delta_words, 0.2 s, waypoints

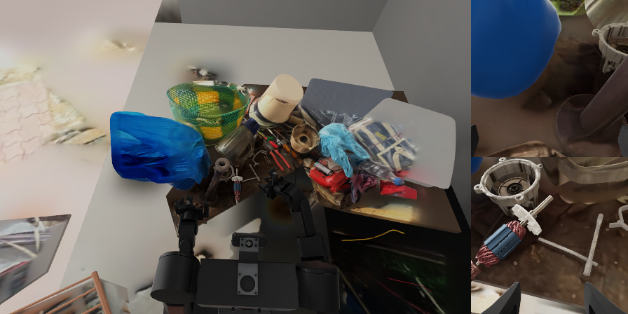R 155 1127 568, -63 54 56, 70 8 71, 46. L -165 1140 483, 3 38 92, 100 -1 -3, 99. Camera 1229, 2 85 53, 100 -2 0

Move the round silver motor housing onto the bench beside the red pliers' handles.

R left 26 away 13 tipnear 2 ccw 8 tipright 2 close 8 L left 1 down 2 near 1
